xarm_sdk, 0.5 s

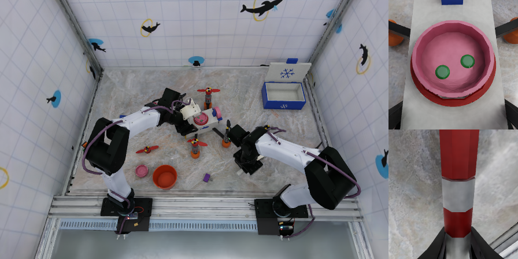R 152 -172 45, -5 -1 -100, -79 -61 5, 19. L 345 45 91, 23 -61 -76, -94 -35 0, 74. Camera -172 14 950, 49 2 -87, 1 -100 -2
right.set_servo_cartesian([151.9, -171.7, 45.2, 177.4, 1.2, -52.2])
right.set_gripper_position(179)
left.set_servo_cartesian([345.3, 45.3, 90.7, 179.7, -40.7, -69.2])
left.set_gripper_position(682)

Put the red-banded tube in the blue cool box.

right.set_servo_cartesian([159.3, -169.0, 51.3, 179.7, 0.3, -52.2])
right.set_gripper_position(0)
left.set_servo_cartesian([342.0, 62.3, 89.9, 180.0, -39.7, -80.6])
left.set_gripper_position(307)
